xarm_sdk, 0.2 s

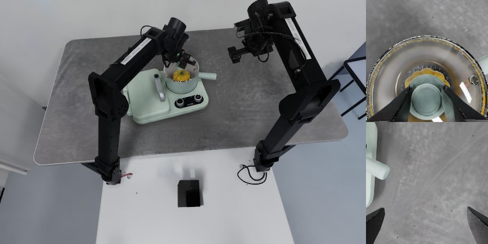R 359 -253 245, 34 5 -94, 25 -97 4, 87. L 425 -9 178, 41 -30 -86, -59 -81 0, 32. Camera -195 21 816, 46 -2 -89, -8 -100 -2
right.set_servo_cartesian([359.3, -252.8, 244.8, 177.6, -19.7, 15.4])
right.set_gripper_position(841)
left.set_servo_cartesian([425.1, -9.1, 178.4, 179.8, -30.7, -36.0])
left.set_gripper_position(309)

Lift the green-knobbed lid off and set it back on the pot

right.set_gripper_position(850)
left.set_servo_cartesian([424.5, -9.3, 176.9, 179.9, -30.1, -36.6])
left.set_gripper_position(511)
